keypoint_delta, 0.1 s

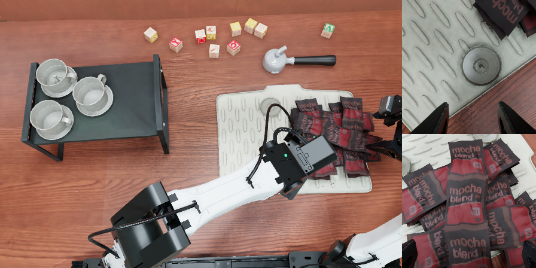R 398 757 286, -59 77 24, 39 1 92, 83. L 161 782 190, 16 96 22, 79 1 -61, 38. Camera 895, -3 94 35, 100 3 0

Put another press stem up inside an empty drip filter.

R500500500502500504499500496 L511518502495500499502501494
